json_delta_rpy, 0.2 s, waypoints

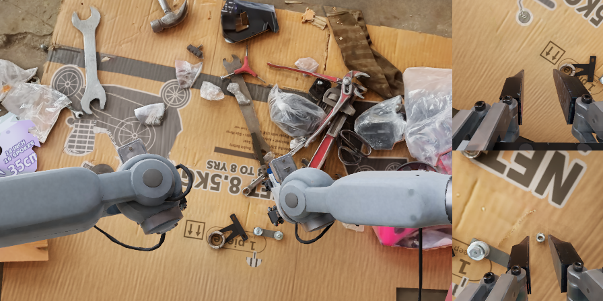R 284 -76 19, 0 4 -100, 44 -90 -4, 19. L 248 167 200, 0 3 -100, 50 -87 -3, 28. Camera 126 42 1218, 24 2 -97, 6 -100 0

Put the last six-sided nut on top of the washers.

{"right": {"position": {"x": 0.9, "y": -1.7, "z": -4.2}, "rotation": {"roll": -0.2, "pitch": -0.1, "yaw": 0.2}, "grip": 0.20}, "left": {"position": {"x": 0.3, "y": 0.1, "z": 0.2}}}
